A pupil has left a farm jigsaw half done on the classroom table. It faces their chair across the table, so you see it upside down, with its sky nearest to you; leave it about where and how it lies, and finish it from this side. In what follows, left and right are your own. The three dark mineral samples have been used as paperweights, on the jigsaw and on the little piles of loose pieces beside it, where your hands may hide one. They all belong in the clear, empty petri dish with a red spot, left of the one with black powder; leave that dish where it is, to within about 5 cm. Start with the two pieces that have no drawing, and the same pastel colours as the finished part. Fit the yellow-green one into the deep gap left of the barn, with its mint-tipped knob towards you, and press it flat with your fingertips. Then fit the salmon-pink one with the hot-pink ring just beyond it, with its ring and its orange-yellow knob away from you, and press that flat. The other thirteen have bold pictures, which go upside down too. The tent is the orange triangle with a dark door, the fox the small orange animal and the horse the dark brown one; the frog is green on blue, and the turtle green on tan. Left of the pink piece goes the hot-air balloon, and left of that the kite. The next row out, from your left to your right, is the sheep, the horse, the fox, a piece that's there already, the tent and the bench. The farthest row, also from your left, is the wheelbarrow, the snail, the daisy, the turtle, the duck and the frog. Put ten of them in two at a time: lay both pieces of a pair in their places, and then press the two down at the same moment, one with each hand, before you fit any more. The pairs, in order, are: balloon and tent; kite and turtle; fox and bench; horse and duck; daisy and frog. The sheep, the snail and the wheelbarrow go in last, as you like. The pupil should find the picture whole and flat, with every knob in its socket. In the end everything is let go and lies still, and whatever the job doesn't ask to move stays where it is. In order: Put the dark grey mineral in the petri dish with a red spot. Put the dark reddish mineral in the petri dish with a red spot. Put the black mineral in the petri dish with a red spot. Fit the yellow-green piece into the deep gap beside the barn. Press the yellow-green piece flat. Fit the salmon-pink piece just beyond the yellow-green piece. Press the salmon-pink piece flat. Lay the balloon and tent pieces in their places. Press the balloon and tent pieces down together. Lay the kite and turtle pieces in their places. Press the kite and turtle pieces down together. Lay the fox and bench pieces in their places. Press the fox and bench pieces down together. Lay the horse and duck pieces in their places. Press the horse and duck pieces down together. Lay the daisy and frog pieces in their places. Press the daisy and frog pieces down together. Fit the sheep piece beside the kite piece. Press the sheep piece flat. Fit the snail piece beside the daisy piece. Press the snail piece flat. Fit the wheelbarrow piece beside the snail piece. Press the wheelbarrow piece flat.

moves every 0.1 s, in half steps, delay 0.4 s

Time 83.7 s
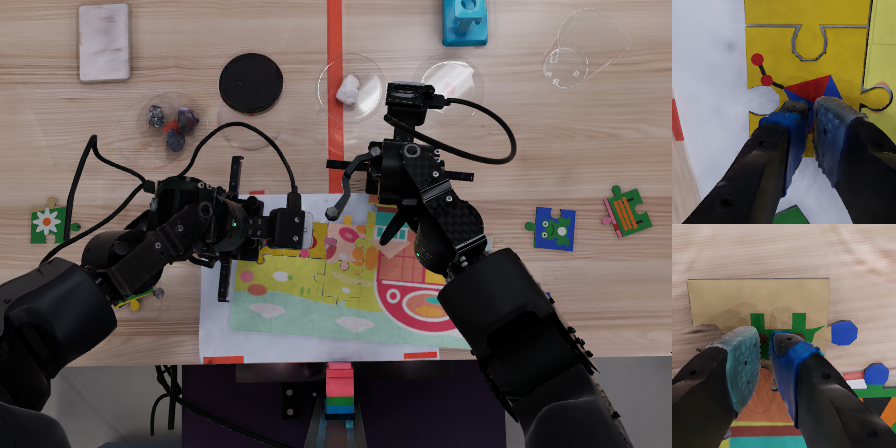C583 R518713291504598521599498490004e541643236 L476713269525597499491501400002e431633235

R500510484 L486510492
R501510486 L486510492
R496496499500500503500 L500494500501500498500
R489482511505498504500 L515478507502500494500
R518460506505512504506 L478460498502478494507
R548442500506524502506 L440450486502456497507
R590460486506540499514 L382472469501436506513
R607482474506548499511e535516439 L362492452498426506510
R620494464503552500517e512520430 L352502445495424506514
R619496461500556503512 L355502442493424505510
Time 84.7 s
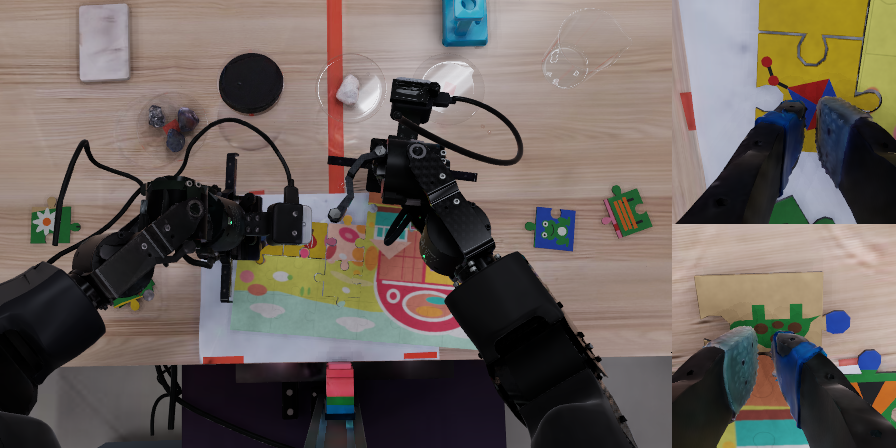C583 R520708291503598522599500484007e544644234 L475708269529596502502502400006e428631232

R620494464502556501517 L356502443493424505515
R623494467501556498512 L356502443495424506510
R621496466501556498517 L357500446495424506514
R617494467503554500512 L354500443492424507510
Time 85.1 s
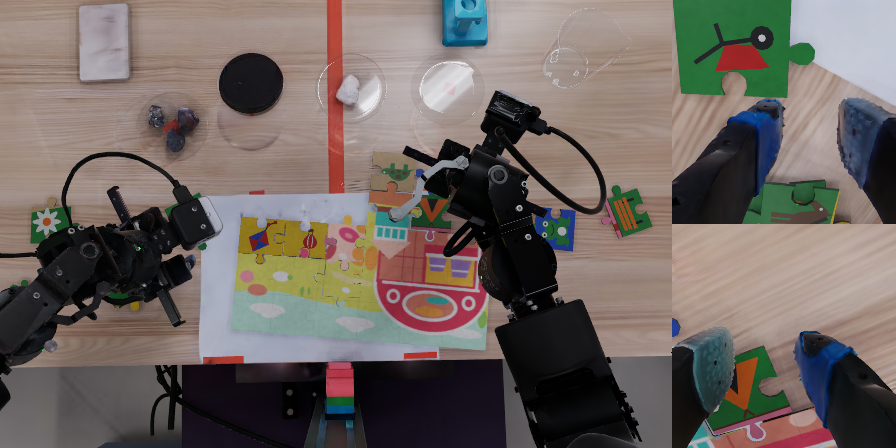C583 R542704285512597522588500452027e550646223 L451705264524596517553502415023e414622219

R606496469502550501514 L364500449493432505513
R601498472501546498509 L375500452495438506509
R579506481500536500510 L403508465495450506509
R562510493501528498506 L426516475496464505505
